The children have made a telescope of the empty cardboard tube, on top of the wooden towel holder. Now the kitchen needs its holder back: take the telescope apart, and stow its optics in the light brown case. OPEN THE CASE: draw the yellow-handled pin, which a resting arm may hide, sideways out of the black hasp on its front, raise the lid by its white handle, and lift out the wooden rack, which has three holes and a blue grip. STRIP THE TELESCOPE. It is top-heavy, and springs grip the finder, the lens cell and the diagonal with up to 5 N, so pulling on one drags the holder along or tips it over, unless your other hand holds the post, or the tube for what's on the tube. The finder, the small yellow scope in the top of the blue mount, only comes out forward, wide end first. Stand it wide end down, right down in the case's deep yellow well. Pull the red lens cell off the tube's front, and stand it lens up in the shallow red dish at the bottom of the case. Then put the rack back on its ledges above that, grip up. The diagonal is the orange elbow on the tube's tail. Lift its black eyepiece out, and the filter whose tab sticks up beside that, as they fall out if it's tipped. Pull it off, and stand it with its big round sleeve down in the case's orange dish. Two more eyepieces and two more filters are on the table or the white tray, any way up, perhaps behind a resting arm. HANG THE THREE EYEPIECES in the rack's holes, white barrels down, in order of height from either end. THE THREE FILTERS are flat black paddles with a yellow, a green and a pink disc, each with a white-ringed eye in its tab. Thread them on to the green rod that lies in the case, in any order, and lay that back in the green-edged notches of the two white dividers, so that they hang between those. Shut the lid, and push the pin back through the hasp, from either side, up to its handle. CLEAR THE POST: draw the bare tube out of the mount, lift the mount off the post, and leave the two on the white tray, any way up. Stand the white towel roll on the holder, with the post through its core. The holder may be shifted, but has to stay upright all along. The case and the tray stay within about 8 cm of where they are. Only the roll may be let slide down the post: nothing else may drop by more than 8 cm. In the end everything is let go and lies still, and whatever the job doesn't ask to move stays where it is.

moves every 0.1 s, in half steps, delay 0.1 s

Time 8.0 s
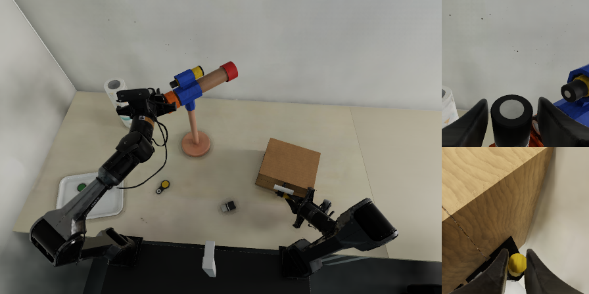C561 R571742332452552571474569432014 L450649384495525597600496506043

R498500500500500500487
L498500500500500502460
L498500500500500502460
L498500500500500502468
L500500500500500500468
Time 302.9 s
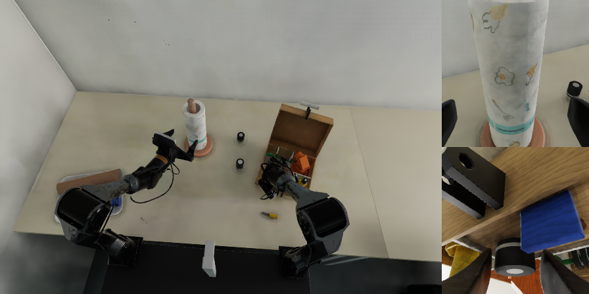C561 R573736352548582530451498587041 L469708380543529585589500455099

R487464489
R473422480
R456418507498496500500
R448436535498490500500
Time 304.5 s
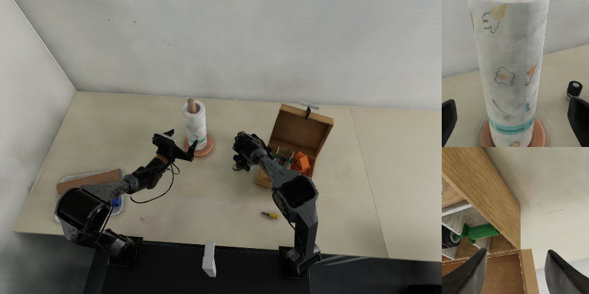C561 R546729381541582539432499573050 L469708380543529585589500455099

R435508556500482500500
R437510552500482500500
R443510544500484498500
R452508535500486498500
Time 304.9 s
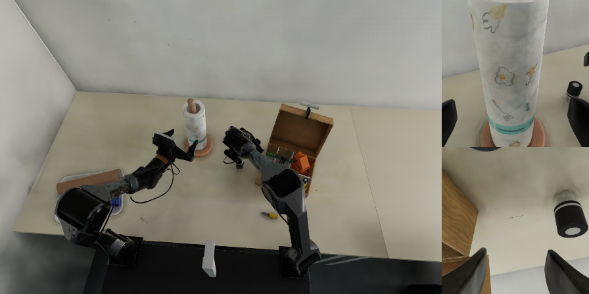C561 R535732391537582544425499566050 L469708380543529585589500455099

R460506529500490498500
R469502522500492500500
R475500518500494500500
R479498513500494500500
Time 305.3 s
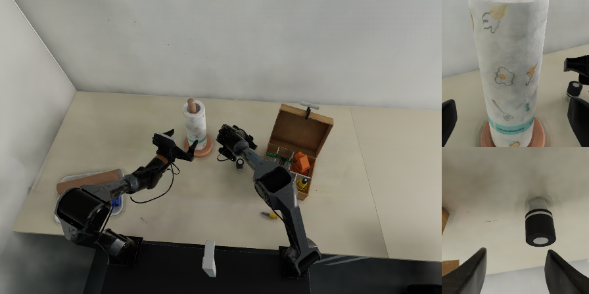C561 R529735396535582546421499561050 L469708380543529585589500455099

R479496511
R481496509500494498500
R483496509
R483496509500494500500
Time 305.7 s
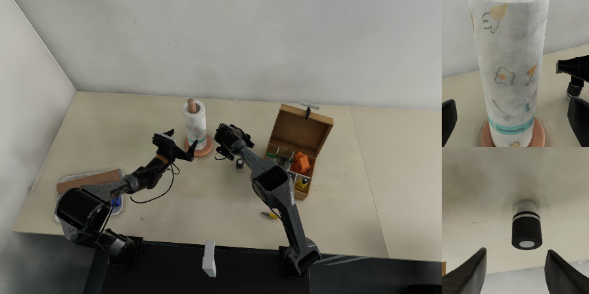C561 R526736398534582547419499559050 L469708380543529585589500455099

R484496507
R488494505
R490492503
R492490500
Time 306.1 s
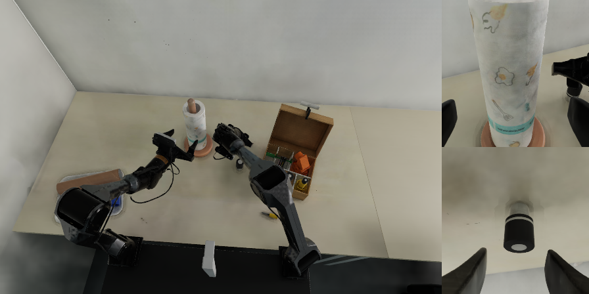C561 R525737399533582547418500557050 L469708380543529585589500455099

R494490500
R494490500
R496492500
R498494498
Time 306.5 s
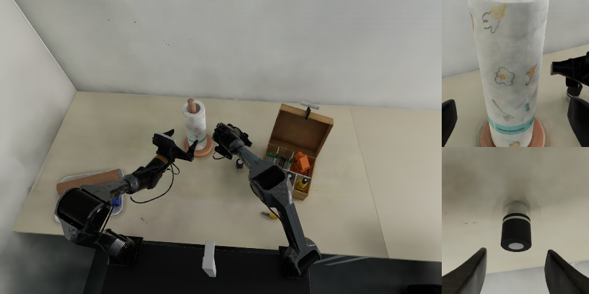C561 R524736400532582548418499557050 L469708380543529585589500455099

hold
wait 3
R507514510
R513528519
R516542527
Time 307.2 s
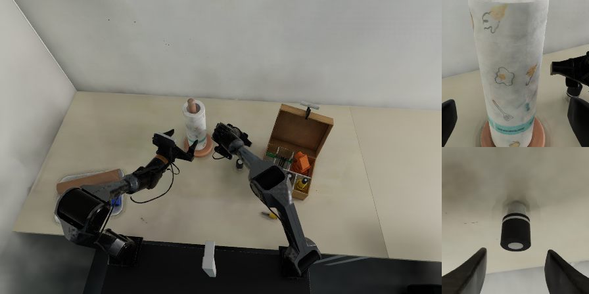C561 R524737399533582547418500557050 L469708380543529585589500455099

R522550533
R520542531
R516534527
R509518521
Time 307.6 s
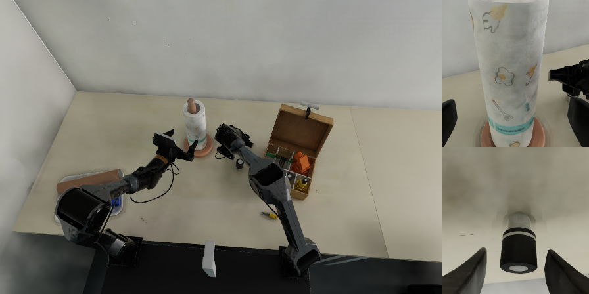C561 R527744402533583546418501558050 L469708380543529585589500455099

R505508516
R505504512502500500493
R503502510502500500492
R505504510502498498495
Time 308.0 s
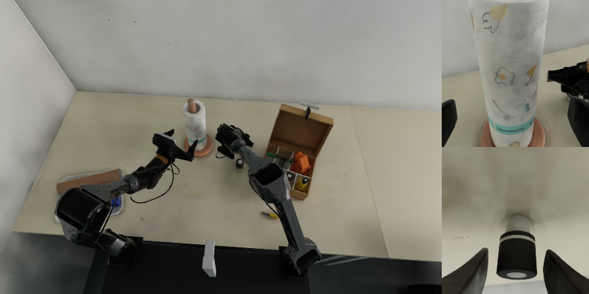C561 R527745404533582546418500558046 L469708380543529585589500455099

R504504506
R504502504
hold
R500502500500500500460
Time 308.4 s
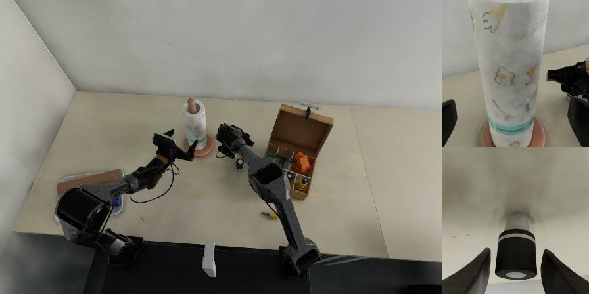C561 R528745405533582547418500557043 L469708380543529585589500455099

R500502500500500500460
R500502500500500500469
R500502498500500500469
R500502498500500500469
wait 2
R502472496
R504442494
R524418464496500496490
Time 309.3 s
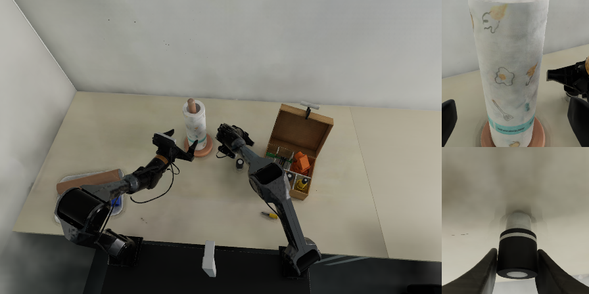C561 R528745405533582548417500556032 L469708380543529585589500455099

R542402437496500494490
R551416425494500494490
R553438423494502494490
R552454427494500494490
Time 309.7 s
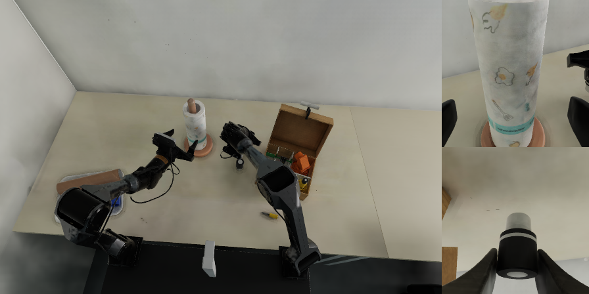C561 R533732396534582546417503555032 L469708380543529585589500455099

R537468448496500494490
R535470450498500494490
R539470444498500494490
R546468433496498494490
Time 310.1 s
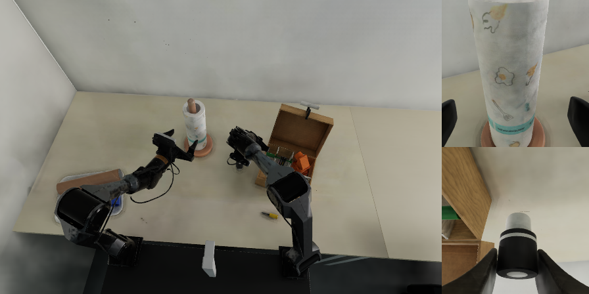C561 R540727386537582543417508555032 L469708380543529585589500455099

R533472452
R533476452498498496490
R539480444
R546482431496498494490
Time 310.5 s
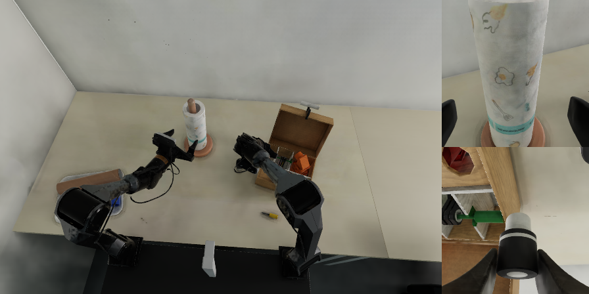C561 R546724376538583541417511554032 L469708380543529585589500455099

R535484450
R535490456496498496490
R537496458494496496490
R539500455492496495490
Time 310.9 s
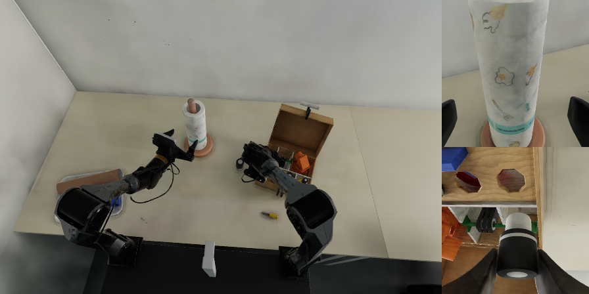C561 R553723367540583539417515553032 L469708380543529585589500455099

R534502462492496497490
R528500468494496496490
R519498479
R513502485
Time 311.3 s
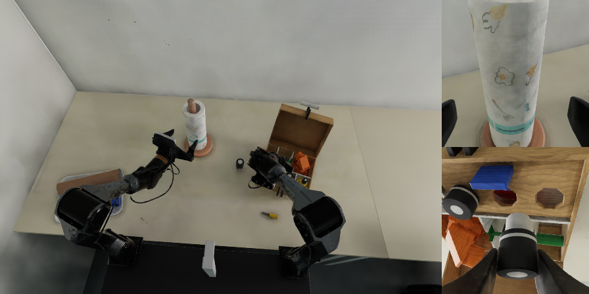C561 R558724361541584536416519551032 L469708380543529585589500455099

R509504489498498500490
R509506489
R509506489498498498490
R509506489
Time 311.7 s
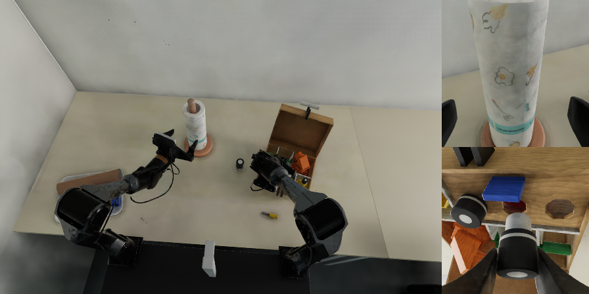C561 R560726358541584535416520550032 L469708380543529585589500455099

R509506491
R508502494500500500490
R506498498
R504494500
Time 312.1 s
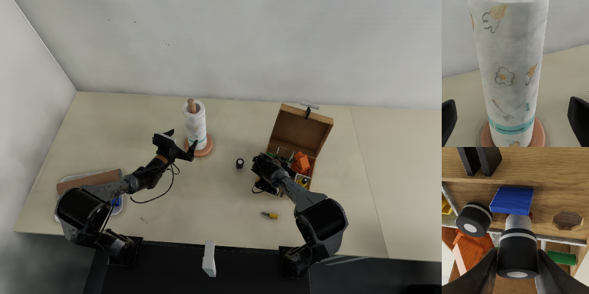C561 R561728357542584534415522549032 L469708380543529585589500455099

R502494500
R502494498
R502494498
R502496498
hold
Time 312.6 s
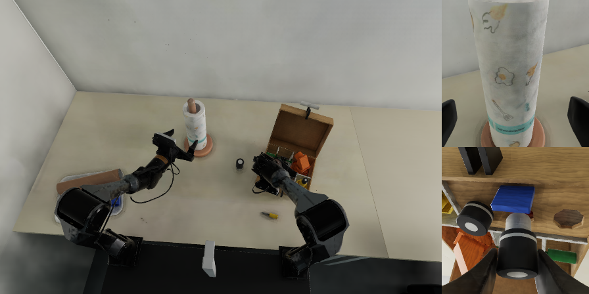C561 R561727357541584535415521549032 L469708380543529585589500455099

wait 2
R502498498
R502498496
R502498496
hold
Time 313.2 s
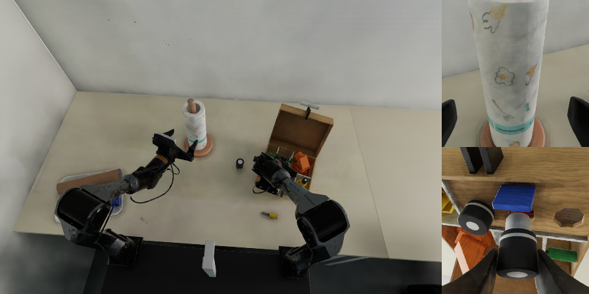C561 R561727357541584535415521549032 L469708380543529585589500455099

R502508498
R502514498
R500512500
R498510502
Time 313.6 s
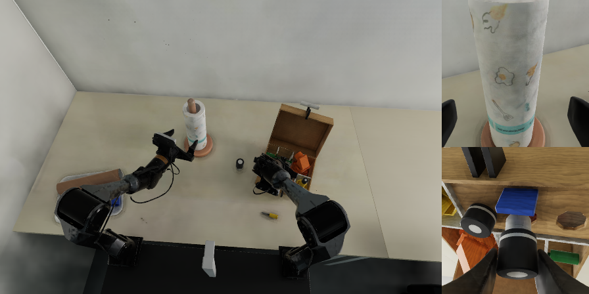C561 R562727356541584535416521550032 L469708380543529585589500455099

R498508504
R498508502
R495506508
R491506513
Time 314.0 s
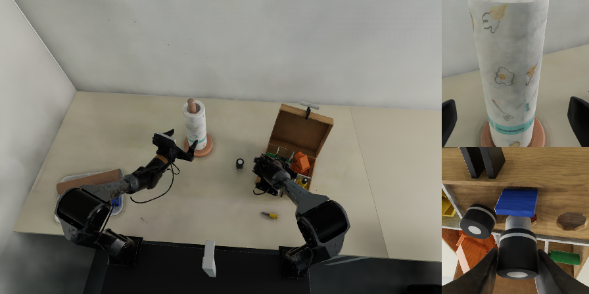C561 R562728356541584535416521550032 L469708380543529585589500455099

R491508513
R491506511
R493506508
R493506508
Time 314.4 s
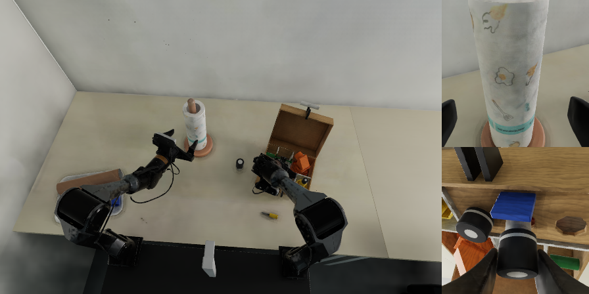C561 R561729357542584534416522550032 L469708380543529585589500455099

R494506504506498506490
R498508500513498511490
R502508496519498517490
R506504494525498520490
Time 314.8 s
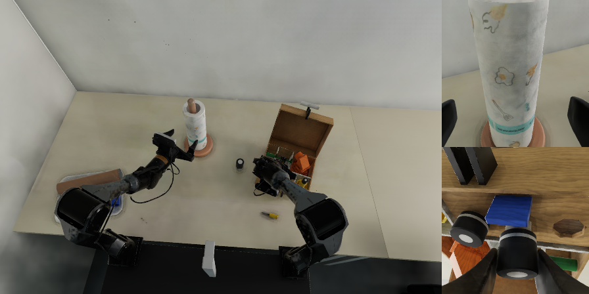C561 R561730357539584537415517550032 L469708380543529585589500455099

R504502498519498515490
R502500498515500511490
R502500498513500511490
R502498498510500507490
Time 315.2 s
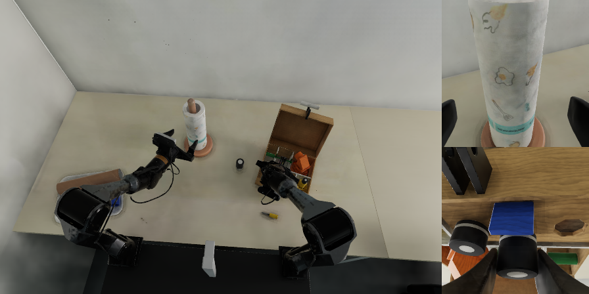C561 R562731356532583546414505551032 L469708380543529585589500455099

R500498500506500506490
hold
hold
hold
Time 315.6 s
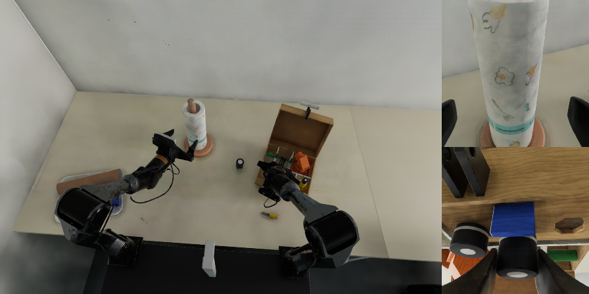C561 R563731356530582548414501551032 L469708380543529585589500455099

hold
R498508502
R498520502
R500518502
R500514500
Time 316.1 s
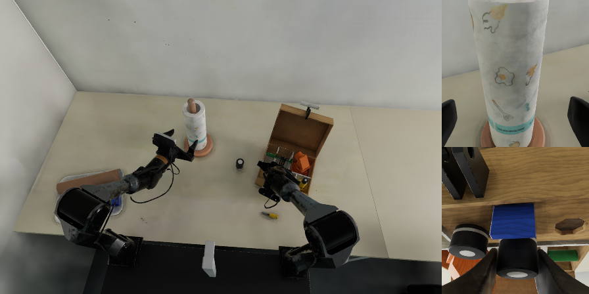C561 R563732356529582549414500551032 L469708380543529585589500455099

R498508500498498500514
R500506500498500498509
R500506500498500498507
R500506500
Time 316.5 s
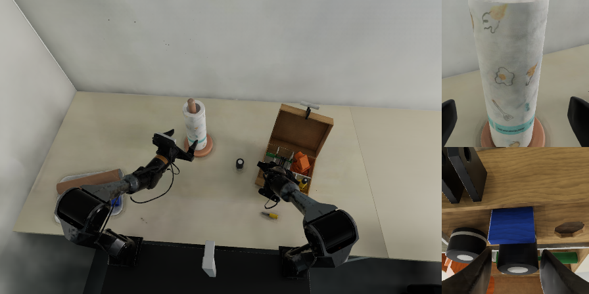C561 R563733356529582550414499551041 L469708380543529585589500455099

R500506500
hold
R489458485
R478412469
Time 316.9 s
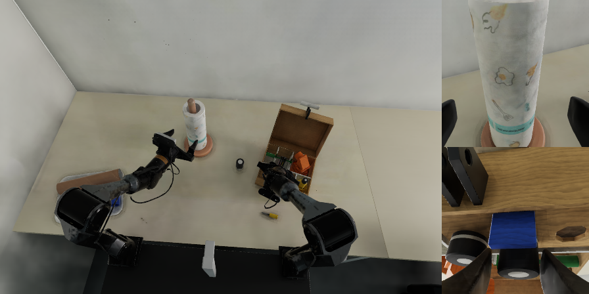C561 R563733355530582549414501551041 L469708380543529585589500455099

R455420487496502504500
R437450512491506509500
R428478531489506509500
R424502533487506509510
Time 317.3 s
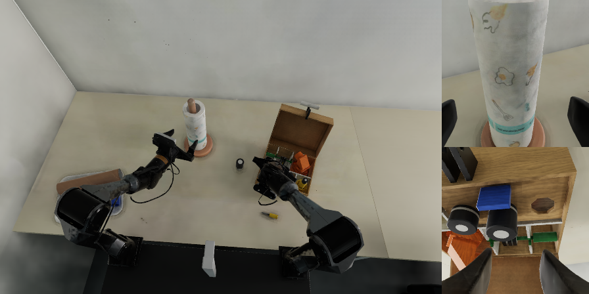C561 R555722356529583547415499553041 L469708380543529585589500455099

R424516531487504509510
R422522529485504509505
R439518522488502507500
R439518516489502509500
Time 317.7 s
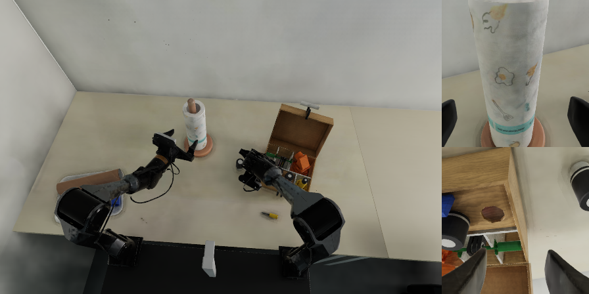C561 R543725362526588540417499555050 L469708380543529585589500455099

R437520514489502509500
R435520512487502509500
R442518510488500507500
R456512505490500505500
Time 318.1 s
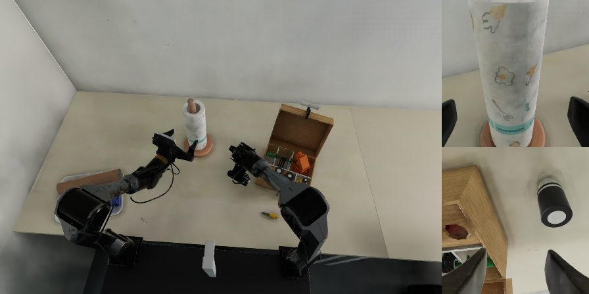C561 R533728365523591535418499557050 L469708380543529585589500455099

R464510502492500504500
R470508500494500504500
R472506498494500504500
R474506498494500502500
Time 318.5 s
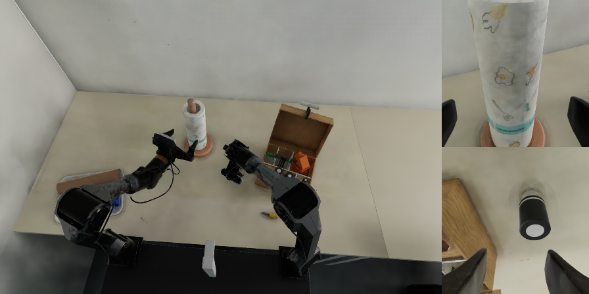C561 R528731366522592532418500557050 L469708380543529585589500455099

R476504499
R478504499496498502500
R478504497496498504500
R480502497496500504500
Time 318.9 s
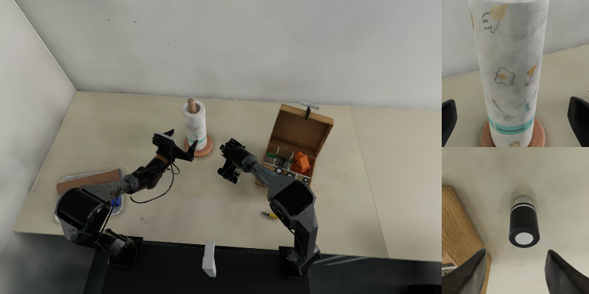C561 R525732366521593530418500557050 L469708380543529585589500455099

R486500497
R490498499
R494498496
R494496496
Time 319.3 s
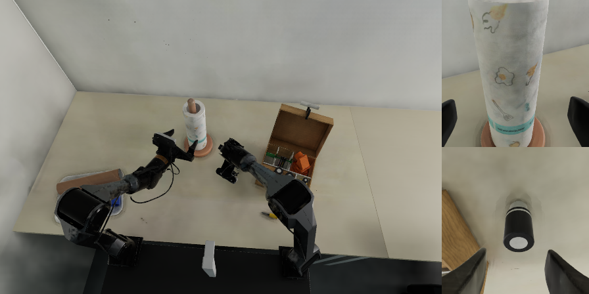C561 R524733367520593529418500558050 L469708380543529585589500455099

R494496496
R494496496
R494496498
R496498498
hold
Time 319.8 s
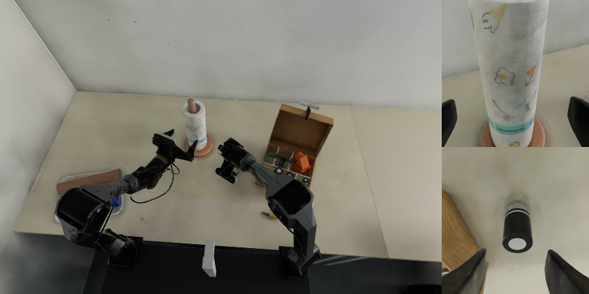C561 R523732366520594528418500558050 L469708380543529585589500455099

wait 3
R504518506
R509536511
R509550517498498500500
R513558519
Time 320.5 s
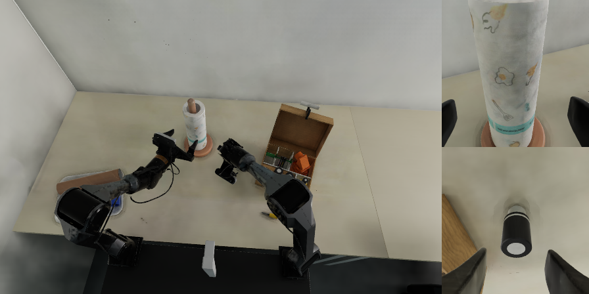C561 R523735367520594528418500557050 L469708380543529585589500455099

R515550517
R515540515
R511524511
R510514507
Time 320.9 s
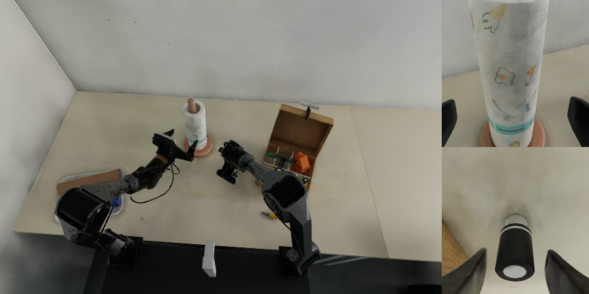C561 R524742368519594527418501557050 L469708380543529585589500455099

R508508505502500498492
R508506503502502498492
R508506503
R506506504
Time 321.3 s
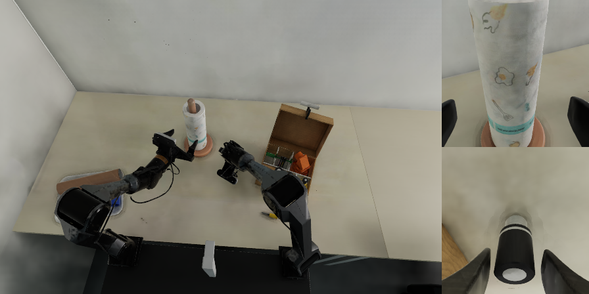C561 R524743369520594527417501556043 L469708380543529585589500455099

R506506502
R504504502
R502502502500500500460
R502500502500500500460
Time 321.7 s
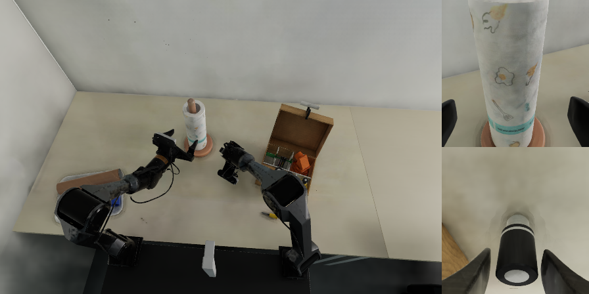C561 R525743369520594527418501557038 L469708380543529585589500455099

R500500500500500500469
R500500500500500500469
R500500500500500500469
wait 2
R502470500
R504438498
R523402487508504496490
R541374475513508491490
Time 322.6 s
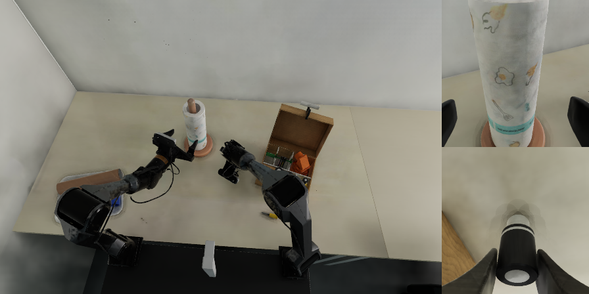C561 R526740369521594527418502557032 L469708380543529585589500455099

R564374464519512485490
R579386455521516479490
R581432457517514481490
R572468465513510485490
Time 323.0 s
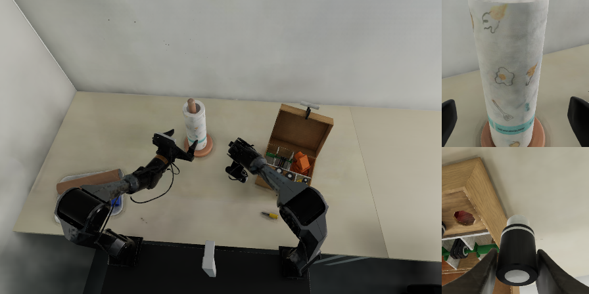C561 R536721364530589535422502562032 L469708380543529585589500455099

R558492472507504490490
R547498481508502494490
R531496490508502498490
R520500497506502500490
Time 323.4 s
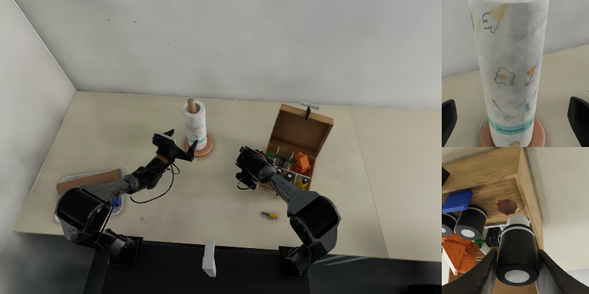C561 R546720359538585537424506565032 L469708380543529585589500455099

R512504499
R508506498
R506506498
R506506500
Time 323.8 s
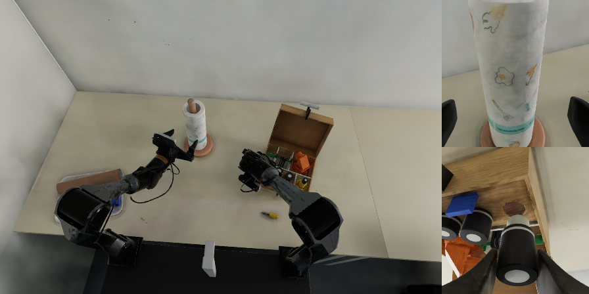C561 R548723358538585537424505565032 L469708380543529585589500455099

R508506500
R508506500504500500490
R504500500
R502496502
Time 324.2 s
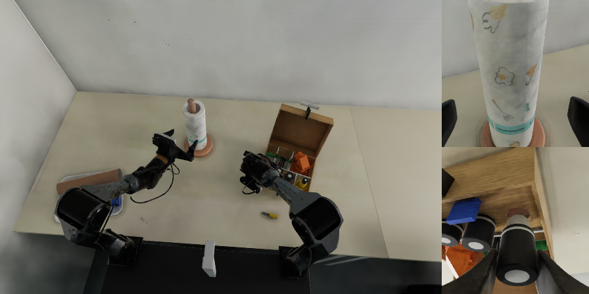C561 R550725358538585537424505565032 L469708380543529585589500455099

R500492502
R500492502
R500492500
R500492500
R500494500
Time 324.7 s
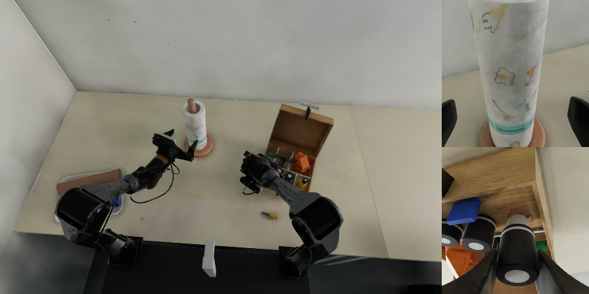C561 R550725358538584538424505565032 L469708380543529585589500455099

R498494500
R498496500
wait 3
R500508498500500498490
R500518498502500496490
